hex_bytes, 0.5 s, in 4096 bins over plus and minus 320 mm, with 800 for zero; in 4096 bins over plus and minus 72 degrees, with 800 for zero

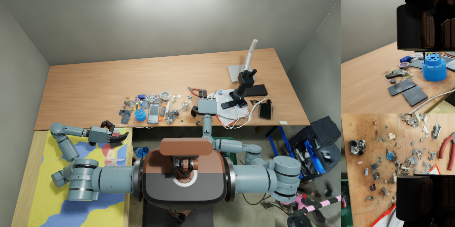R 165 1134 688, -11 99 10, -49 3 -87, 144, tips -78 -43 124, -125 -204 92, -100 -217 87, -14 -82 61, 5 -92 53. L -387 1127 548, -3 35 94, 100 1 3, 147, tips -81 47 121, -118 210 87, -92 222 82, -12 82 61, 8 92 53. Camera 1255, -1 87 50, 100 2 0

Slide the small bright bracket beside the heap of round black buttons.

6E183B7FE83A968669008800800800800800800803805806800800800800800800800800800800800800008800800800800800800800800800800800800800800800
